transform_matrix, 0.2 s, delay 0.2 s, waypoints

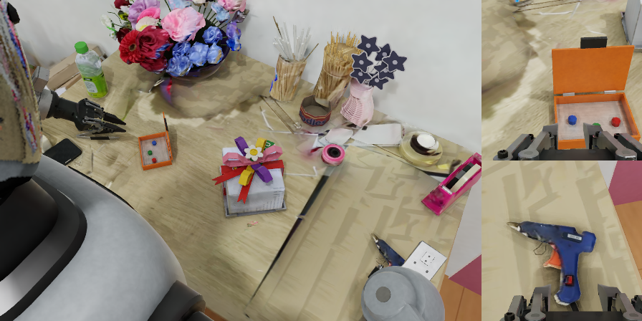R 347 -362 104, 48 -12 -87, -22 -98 1, 46. L 389 399 90, 54 -58 -61, -73 -68 1, 25. Camera -14 -225 848, 50 31 -81, 52 -85 0
right matrix: 0.846 -0.221 0.485 0.347 -0.188 -0.975 -0.117 -0.362 0.498 0.008 -0.867 0.104; gripper: 0.046
left matrix: 0.417 -0.734 0.536 0.389 -0.444 -0.679 -0.585 0.399 0.793 0.006 -0.609 0.090; gripper: 0.025

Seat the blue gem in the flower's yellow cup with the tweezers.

right matrix: 0.843 -0.221 0.490 0.346 -0.189 -0.975 -0.116 -0.362 0.504 0.005 -0.864 0.104; gripper: 0.047
left matrix: 0.430 -0.722 0.541 0.383 -0.448 -0.691 -0.567 0.427 0.784 0.002 -0.621 0.080; gripper: 0.031
